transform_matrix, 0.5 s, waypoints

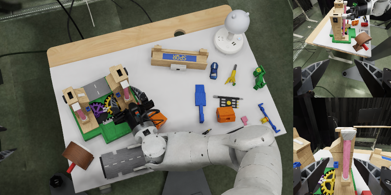R 470 -58 144, 94 21 -26, 21 -98 -1, 67. L 390 327 222, 15 -61 -78, -97 -25 1, 69. Camera 83 -37 1230, 31 -8 -95, -26 -96 0
right matrix: 0.255 0.212 0.943 0.470 0.047 -0.977 0.207 -0.058 0.966 -0.009 -0.259 0.144; gripper: 0.067
left matrix: 0.195 -0.969 0.149 0.390 -0.755 -0.245 -0.608 0.327 0.626 0.006 -0.779 0.222; gripper: 0.069

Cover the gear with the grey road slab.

right matrix: 0.336 0.391 0.857 0.427 0.232 -0.916 0.327 -0.069 0.913 0.089 -0.398 0.143; gripper: 0.062
left matrix: 0.195 -0.969 0.149 0.390 -0.755 -0.245 -0.609 0.327 0.627 0.006 -0.779 0.222; gripper: 0.070
